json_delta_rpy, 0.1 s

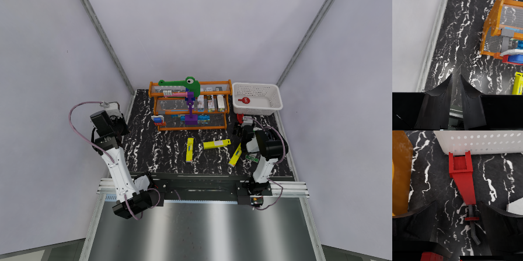R 413 -274 26, 93 -5 -35, -5 -100 0, 78. L 246 402 297, 80 19 -57, 23 -97 0, 14. Camera -152 17 975, 49 2 -87, 3 -100 -1

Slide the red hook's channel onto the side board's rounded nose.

{"right": {"position": {"x": 1.8, "y": -0.3, "z": -2.3}}}
